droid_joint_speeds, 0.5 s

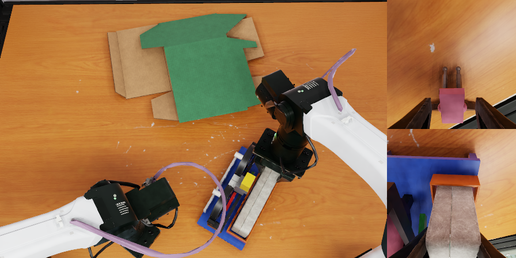R joints 26 97 70 -71 -12 56, 221 -154 87, -21 14 -97, -51 -86 -1, 36. L joints -59 79 43 -54 0 -22, 101 129 36, -1 0 -100, -61 -79 0, 40. Camera -7 -6 850, 40 2 -92, 0 -100 -2

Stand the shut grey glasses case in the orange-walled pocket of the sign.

[0.00, 0.00, 0.00, 0.00, 0.00, 0.00, 1.00, 0.00, 0.00, -0.01, 0.01, 0.00, 0.00, 0.57]
